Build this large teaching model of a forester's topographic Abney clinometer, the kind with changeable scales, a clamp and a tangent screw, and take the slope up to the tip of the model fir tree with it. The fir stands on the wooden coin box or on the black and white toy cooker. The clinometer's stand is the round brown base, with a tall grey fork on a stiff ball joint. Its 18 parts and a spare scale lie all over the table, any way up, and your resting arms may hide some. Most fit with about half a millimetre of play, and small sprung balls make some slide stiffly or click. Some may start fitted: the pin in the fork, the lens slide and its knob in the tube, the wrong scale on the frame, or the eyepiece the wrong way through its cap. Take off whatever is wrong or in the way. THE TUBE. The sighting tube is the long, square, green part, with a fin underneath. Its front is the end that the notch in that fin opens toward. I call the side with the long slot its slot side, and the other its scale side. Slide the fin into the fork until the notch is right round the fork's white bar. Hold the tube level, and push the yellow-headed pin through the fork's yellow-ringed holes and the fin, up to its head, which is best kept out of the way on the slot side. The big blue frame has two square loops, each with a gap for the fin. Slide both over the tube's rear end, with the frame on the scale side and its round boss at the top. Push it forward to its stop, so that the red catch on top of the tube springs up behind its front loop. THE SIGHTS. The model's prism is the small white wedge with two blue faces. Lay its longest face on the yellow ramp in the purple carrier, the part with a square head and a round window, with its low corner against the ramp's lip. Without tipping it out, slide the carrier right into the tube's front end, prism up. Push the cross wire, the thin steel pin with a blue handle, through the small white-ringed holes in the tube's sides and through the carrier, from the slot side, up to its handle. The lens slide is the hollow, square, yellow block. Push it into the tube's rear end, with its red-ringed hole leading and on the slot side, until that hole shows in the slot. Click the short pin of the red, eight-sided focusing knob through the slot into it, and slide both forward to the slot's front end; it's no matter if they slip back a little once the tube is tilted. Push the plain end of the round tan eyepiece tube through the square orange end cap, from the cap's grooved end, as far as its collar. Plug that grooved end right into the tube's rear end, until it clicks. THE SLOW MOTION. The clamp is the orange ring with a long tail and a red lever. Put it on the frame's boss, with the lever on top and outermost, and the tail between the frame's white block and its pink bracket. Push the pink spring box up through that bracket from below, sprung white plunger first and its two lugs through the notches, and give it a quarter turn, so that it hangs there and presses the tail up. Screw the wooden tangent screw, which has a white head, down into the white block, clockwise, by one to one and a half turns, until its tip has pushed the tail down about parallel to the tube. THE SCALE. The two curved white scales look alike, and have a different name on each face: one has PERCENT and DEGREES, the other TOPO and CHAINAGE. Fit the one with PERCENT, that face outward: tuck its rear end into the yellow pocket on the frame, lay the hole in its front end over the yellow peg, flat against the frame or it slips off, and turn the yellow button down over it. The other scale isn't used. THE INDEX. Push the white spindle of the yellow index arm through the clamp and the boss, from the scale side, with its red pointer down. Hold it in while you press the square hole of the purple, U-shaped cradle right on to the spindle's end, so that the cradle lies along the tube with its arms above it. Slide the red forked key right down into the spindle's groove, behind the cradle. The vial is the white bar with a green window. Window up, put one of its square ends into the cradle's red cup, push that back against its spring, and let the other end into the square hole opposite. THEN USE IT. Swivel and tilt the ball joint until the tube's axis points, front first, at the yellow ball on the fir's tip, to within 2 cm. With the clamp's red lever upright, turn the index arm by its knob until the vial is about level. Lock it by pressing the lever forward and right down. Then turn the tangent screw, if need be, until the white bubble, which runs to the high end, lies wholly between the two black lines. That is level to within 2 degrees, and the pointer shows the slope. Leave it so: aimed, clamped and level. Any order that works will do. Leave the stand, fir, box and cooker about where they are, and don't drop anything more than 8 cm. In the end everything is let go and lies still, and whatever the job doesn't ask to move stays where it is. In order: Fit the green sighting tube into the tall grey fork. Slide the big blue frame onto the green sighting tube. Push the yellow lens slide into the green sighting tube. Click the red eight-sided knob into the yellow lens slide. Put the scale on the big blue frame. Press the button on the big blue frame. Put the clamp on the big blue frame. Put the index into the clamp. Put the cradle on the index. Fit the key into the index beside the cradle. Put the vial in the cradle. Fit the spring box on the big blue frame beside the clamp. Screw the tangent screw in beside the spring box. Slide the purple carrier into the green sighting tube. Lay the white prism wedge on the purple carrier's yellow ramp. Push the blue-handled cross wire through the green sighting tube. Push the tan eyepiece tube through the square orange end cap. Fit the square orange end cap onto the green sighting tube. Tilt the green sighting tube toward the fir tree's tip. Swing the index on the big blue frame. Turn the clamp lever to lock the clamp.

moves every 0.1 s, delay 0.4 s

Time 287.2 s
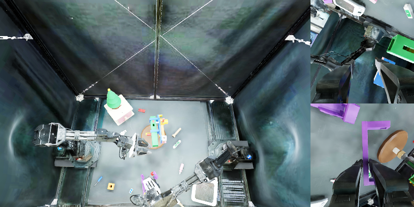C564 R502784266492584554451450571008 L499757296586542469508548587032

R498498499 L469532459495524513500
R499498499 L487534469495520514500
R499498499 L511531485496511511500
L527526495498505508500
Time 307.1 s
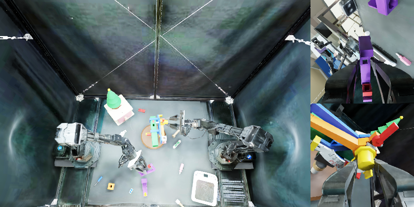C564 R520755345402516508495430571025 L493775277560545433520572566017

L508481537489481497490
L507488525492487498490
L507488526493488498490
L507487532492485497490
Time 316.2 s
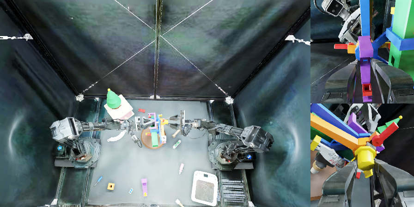C564 R520755345402516509495430571025 L506753345599503510497600498017

L496505501
L497505500
L497503501
L497503501
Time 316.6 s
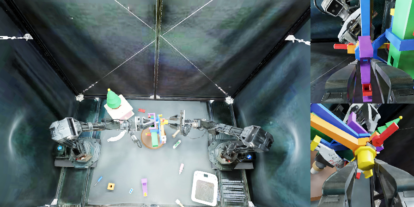C564 R520755345402516509495430571025 L505754344599505509495600496017

L497503501
L498503502
L498502502
L499501501
hold
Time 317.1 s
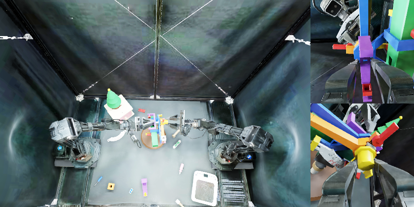C564 R520755346402516509495430571025 L505754344599506509495600495017

hold
hold
L500499500501500499490
L501498498502500498490
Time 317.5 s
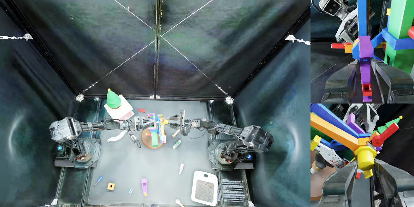C564 R520755346402516509495430571025 L505755344599506509494600495017

L503500499
L504502498
L504504498
L505504498
L506504498
L507502498
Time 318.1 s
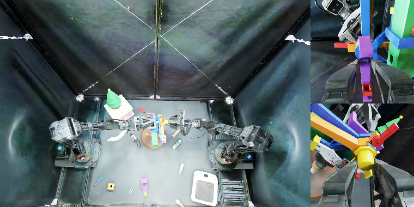C564 R520755346402516509495430571025 L504754345599504510497600496017

L509501498
L511500498
L510500497
L508500496
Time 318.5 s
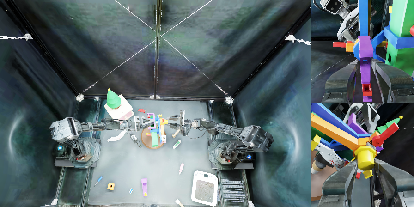C564 R520755346402516509495430571025 L505755345599505511496600495017

L508499495
L508499495
L508499495
R500499497 L507499495
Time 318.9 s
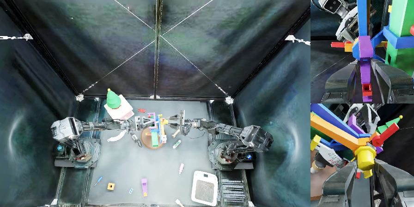C564 R520755346402516509495430571025 L505755346599505511496600495017

R499499498 L507499495
R499499498 L507499494
R499499498 L507499494
R499499498 L507499494
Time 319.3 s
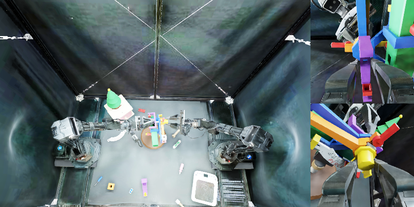C564 R521755346402517509495430571025 L506755346599505512496600495017

R499499498 L506499494
R499499498 L507498494
R499500498 L507499494
R499499498 L507499494
R499499498 L506499495
R499499498 L505499496501501500490
R499500498 L503500498
R499499497 L502500498500500501490
R499499498 L503499498
R499499497 L503498497
R499499497 L504497496499501500490
R499499498 L504496495
R499499498 L504497495
R499499498 L505497494500502500490
R499499498 L505497494
R499499498 L505496494
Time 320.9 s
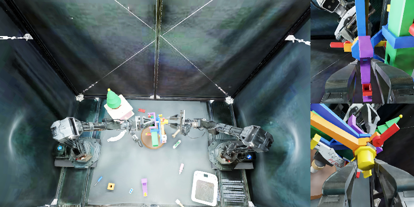C564 R520755346402516509495430571025 L506755346599506512495600494017

R499499498 L505497494
R499499498 L505497494
R499499498 L505497494
R499499498 L505496494
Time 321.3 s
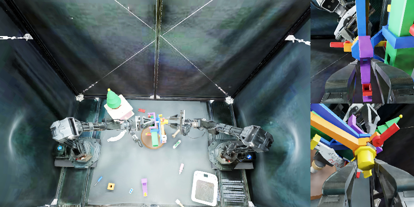C564 R520755346402516509495430571025 L506755346599507512494600494017

R499499498 L505497493
L505497493
R499499498 L505497494
L505497494
R499499498 L505497494
R499499498 L505497494
L505497494
R499499498 L505497494
R499499498 L505497493
R499500498 L505497494
L505497494
L503497494
L502497495
R500499498 L500498496
L499497496
L499496496
L498495495
L498496496
L499496496
L499499496
L499500496
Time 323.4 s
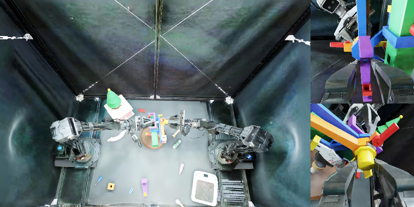C564 R520755346402516509495430571025 L505755346599506511494600495017

L500499496
L500499496
L499500497
L499501498
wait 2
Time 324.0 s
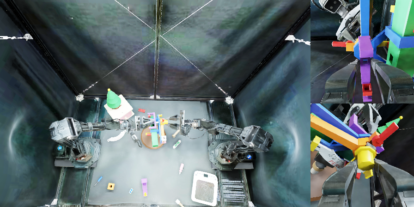C564 R520755345402516508495430571025 L505754345599506511495600495017

hold
L500500498501500500490
L500500497502500500490
L500499498503500500490
L500500498503500500490
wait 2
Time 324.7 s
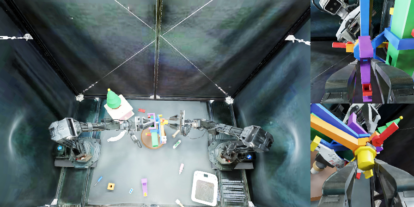C564 R520755345402516508495430571025 L505754344599506511495600495017

hold
hold
hold
hold
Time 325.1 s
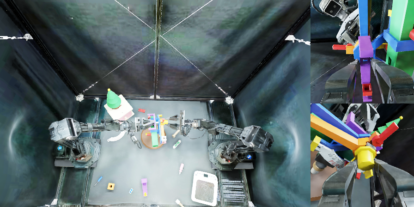C564 R520755345402516508495430571025 L505754343599506510494600497017

hold
L501500501
L502500500
L503500500
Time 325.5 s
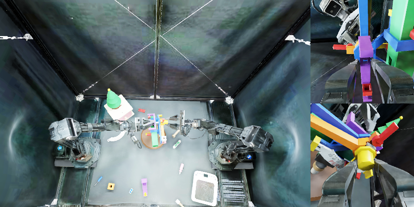C564 R520755345402516508495430571025 L505754344599506511495600498017

L504501500
L505501501
L507500501
L509499503
L510499502
L509498502
L507498500
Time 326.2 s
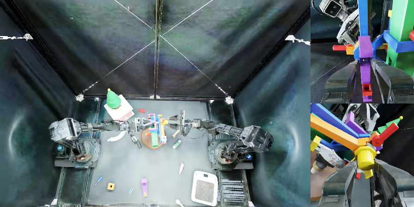C564 R520755345402516508495430571025 L505754343599506511494600497017

L506498499
L506498499
L506498498
L504497498
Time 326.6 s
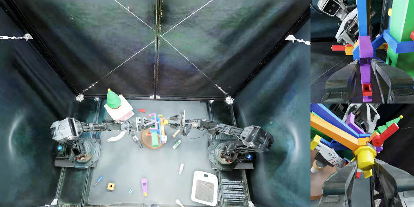C564 R521755346402516509495430571025 L507755344599506511494600497017

L502498499
L502498498
L502498499
L501498499
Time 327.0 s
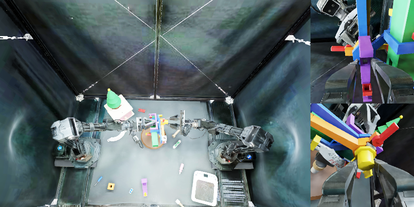C564 R521755346402516509495430571025 L507755344599506511494600497017

hold
hold
L499499500
L498500500
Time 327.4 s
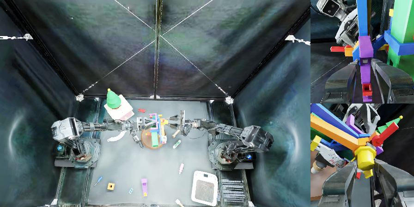C564 R520755345402516508495430571025 L508755344599506511494600498017

L498500502
L499500503
L500499502
L500498503
L500498502
L501499500
L501500500
L502501500
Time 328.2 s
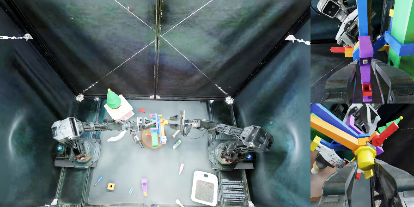C564 R520755345402516508495430571025 L508754344599506510494600498017

L502502501
L501503502
L501501503
L502499504
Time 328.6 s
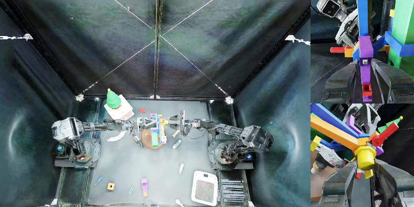C564 R520755345402516508495430571025 L509754344599506511494600497017

L503499503
L504500502
L503500502
L502500501
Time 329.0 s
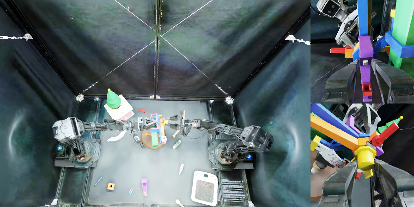C564 R520755345402516508495430571025 L509755344599506510494600498017

L501500502
L501500501
hold
L501500501
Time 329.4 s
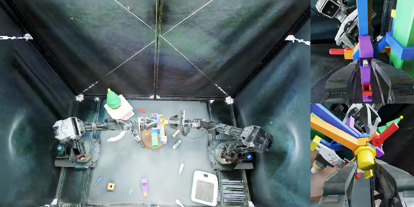C564 R520755345402516509495430571025 L510755344599506511494600498017

L501500501
L501500501
L502500501
hold
L501499501
L501500501
hold
L501500501
hold
R499500500 L502500501
R498500499 L504500501
R497500500 L504500501
R497500500 L503500501
R497499500 L503500501
R497499500 L504500500
R497499500 L503500500
R497500500 L503500501
R497499500 L503500501
R497499500 L503500501
R497499500 L504500500
R497499500 L503500501
R497499500 L503500500
R497499500 L503500500
R497499500 L503500500
R497499500 L503500501
R497499499 L503500500
R497499500 L503500501
R498499500 L502500500
R499500500 L501500500
L501501499500500500514
L501500499500500500507
hold
L498503504
L498504504
L498503504
L488504503
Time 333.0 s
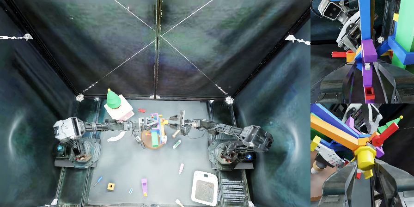C564 R520755345402516509495430572025 L511754343599505510495600498025

L478503502
L472501501501499501500
L470499503
L479489503500498501522
L488480502499499501522
L492467507499497502513
